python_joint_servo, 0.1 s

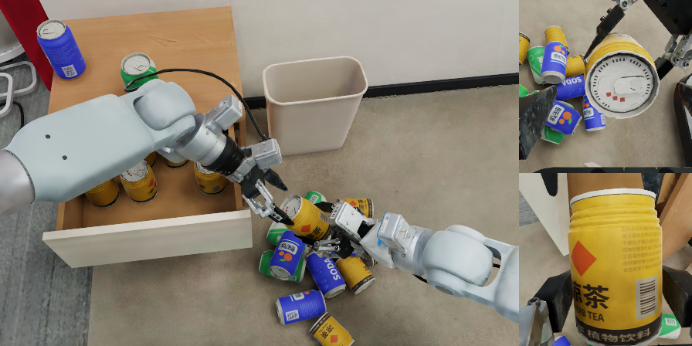R joints -14 8 -52 121 52 -8 -3, 438 -151 377, 58 60 -55, 78 -60 18, 65. L joints 144 72 -87 -71 -85 20 56, 455 -121 419, -33 -65 -69, -93 8 36, 95. Camera 86 1 1193, 50 -9 -86, -17 -98 0
right.servo_j([-0.236, 0.145, -0.911, 2.118, 0.903, -0.132, -0.057])
right.gripper.move(0.065)
left.servo_j([2.506, 1.263, -1.516, -1.234, -1.482, 0.348, 0.982])
left.gripper.move(0.095)

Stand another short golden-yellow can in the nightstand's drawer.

right.gripper.move(0.024)
left.servo_j([2.534, 1.283, -1.520, -1.232, -1.485, 0.334, 0.958])
left.gripper.move(0.080)
